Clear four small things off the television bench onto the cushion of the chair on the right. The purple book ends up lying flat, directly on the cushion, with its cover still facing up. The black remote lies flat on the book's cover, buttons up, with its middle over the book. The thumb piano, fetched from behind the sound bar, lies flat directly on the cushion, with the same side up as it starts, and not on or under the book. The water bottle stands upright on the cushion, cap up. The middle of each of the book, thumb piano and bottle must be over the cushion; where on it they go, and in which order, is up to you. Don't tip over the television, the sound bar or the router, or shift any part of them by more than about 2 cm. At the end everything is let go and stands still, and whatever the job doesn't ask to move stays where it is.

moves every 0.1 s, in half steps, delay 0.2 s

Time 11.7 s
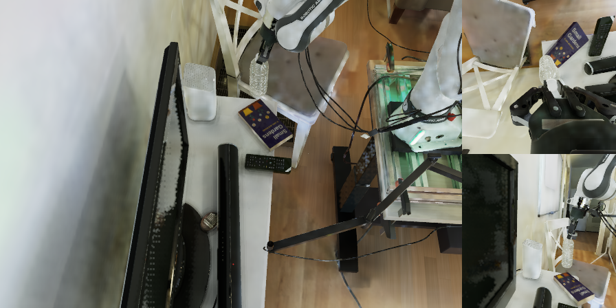C563 R528759473479598505476500403029e609615429

R533522593505526505490
R526534595505518505490
R517544597505510503490
R505552598503502503490
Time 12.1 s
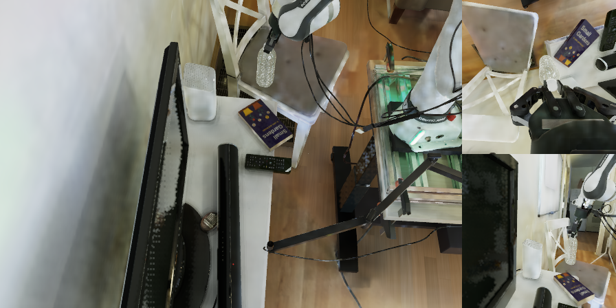C563 R535761485479598507463499407029e609616433

R496558598
R487564596503496505490
R481570594503494505490
R476574591503494505490
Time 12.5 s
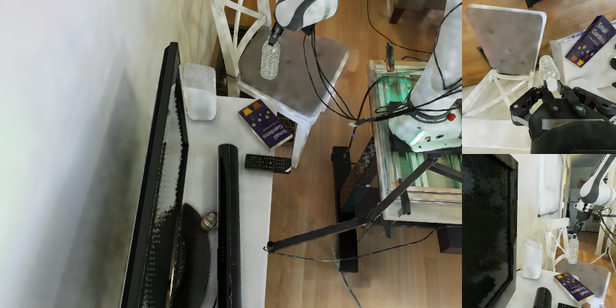C563 R539766498480598508461500408029e605619439

R472578590503494505490
R468578589503494505490
R468580589502494507490
R468580589502494507490
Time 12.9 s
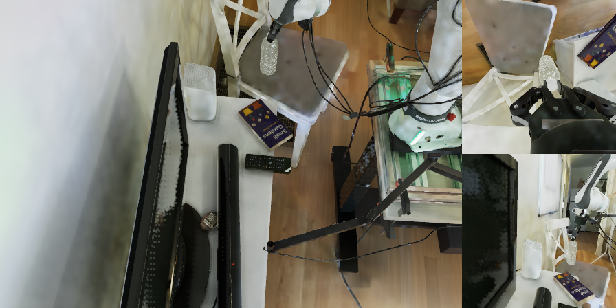C563 R539775509480598507465500406029e600627449

R468580587502494507490
R466580586502500507490
R462580585503504505490
R457582582503510505490
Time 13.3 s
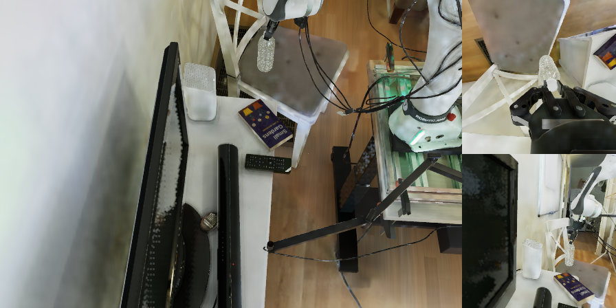C563 R537785521479598507468500405029e596636459

R456582580501512504490
R464564561501512504490
R471562551499514504490
R477558542499514504490
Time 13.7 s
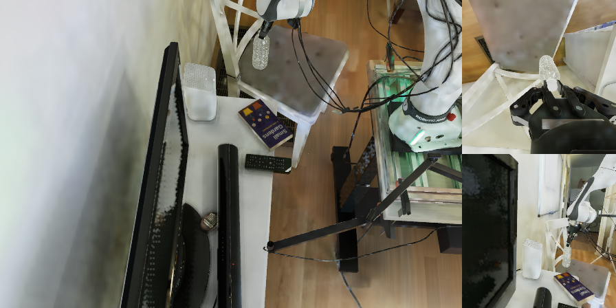C563 R533794531479597509465501406029e592647465

R482546533499512504490
R485544527500510502490
R486544523500506502490
R489534518500506502490
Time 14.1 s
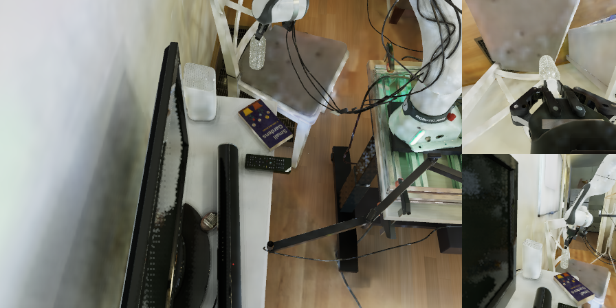C563 R531801535479597510461501408029e590654468

R490536514
R493534513
R493534511
R493528511
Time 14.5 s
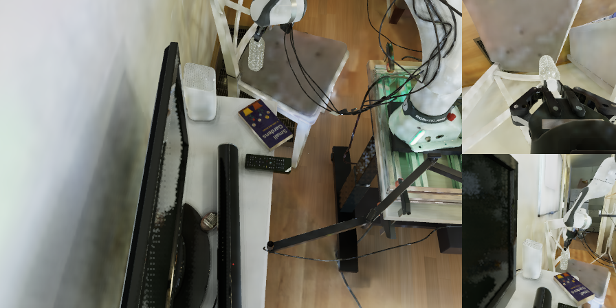C563 R530805537479597510461501408029e589658469

R493528511
R495528511
R496528509
R496528509
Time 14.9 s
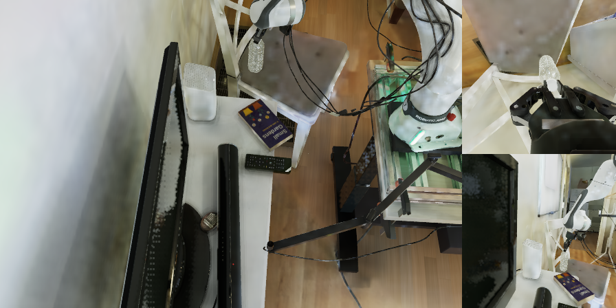C563 R530808537479597510461501408029e588661470

R496524509
R494518509
R494514509501504504490
R494510509501504504490
